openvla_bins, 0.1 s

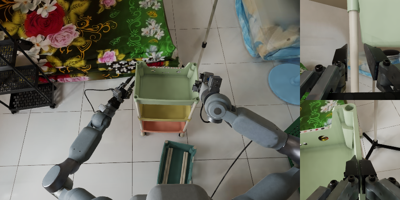R 231 -94 1042, -7 -39 92, 99 9 11, 3. L -86 -118 1139, 61 -79 2, 76 58 -29, 24. Camera 1532, -2 -42 -91

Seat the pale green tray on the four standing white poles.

128 128 128 128 128 128 0 128 137 122 128 131 135 60
